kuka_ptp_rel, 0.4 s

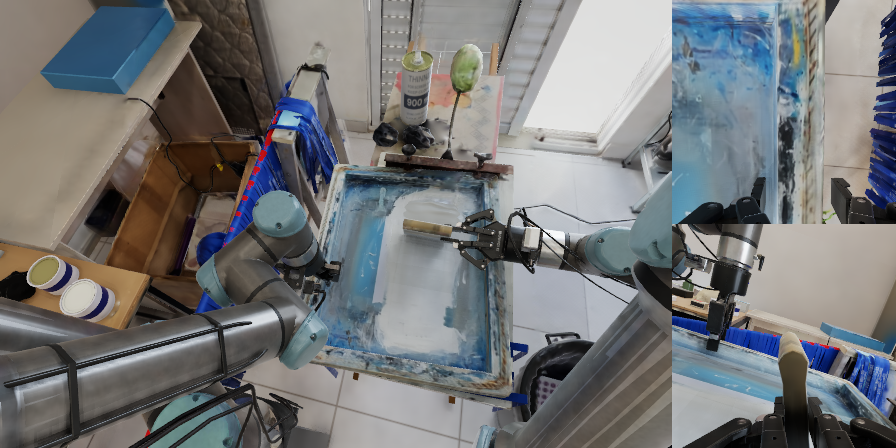R joints 71 -60 121 -88 -17 6, 483 -37 76, 8 99 -13, 94 -3 34, 22. L joints 58 -96 148 -145 -88 -37, 341 236 29, 7 1 -100, -8 100 0, 57. Camera 58 16 775, 49 24 -84, 25 -96 -13

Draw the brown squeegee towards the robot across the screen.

R: PTP_REL {A1 -0.87, A2 -1.28, A3 2.54, A4 -0.07, A5 -0.78, A6 -1.26}
R: GRIP(0.0)
L: GRIP(56.5)
